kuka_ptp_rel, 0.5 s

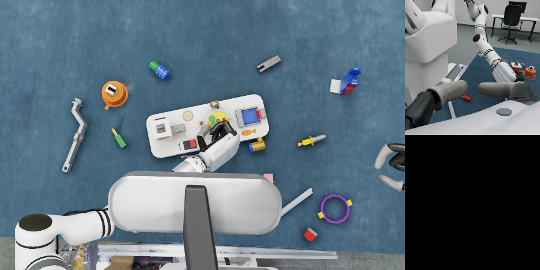R joints 30 -64 -35 -59 -100 109 83, 258 -306 289, -26 96 -10, 96 27 6, 12, tips 0 97 119, -16 110 148, -14 79 81, -30 80 71, -46 83 61. L joints -32 -113 -22 -80 93 30 116, 386 15 61, 67 16 -72, 21 -98 -2, 18, tips -1 93 120, 21 112 145, 18 80 82, 34 81 71, 54 79 71. Camera 199 41 1120, 15 0 -99, 1 -100 0

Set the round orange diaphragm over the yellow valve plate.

R: GRIP(17.0)
L: PTP_REL {A1 5.26, A2 9.94, A3 -6.38, A4 -24.91, A5 -29.64, A6 -1.27, A7 24.12}
L: GRIP(24.6)
